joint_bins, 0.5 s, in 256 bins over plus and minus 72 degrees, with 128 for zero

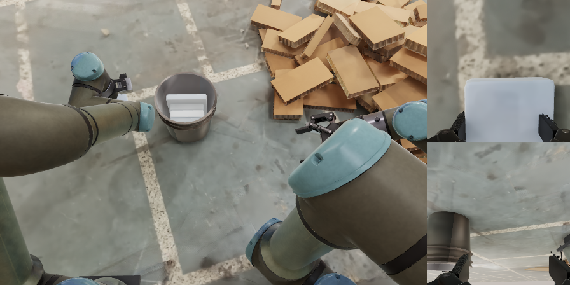R joints 43 -86 121 -77 -55 -153, 380 -247 202, 0 84 -54, -100 0 0, 87. L joints 80 -60 113 -157 -84 248, 620 315 38, 23 6 -97, -94 -23 -24, 78. Camera -4 -18 1017, 44 0 -90, -1 -100 0

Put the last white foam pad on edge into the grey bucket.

128 128 128 128 128 128 254 119 129 153 74 145 125 198
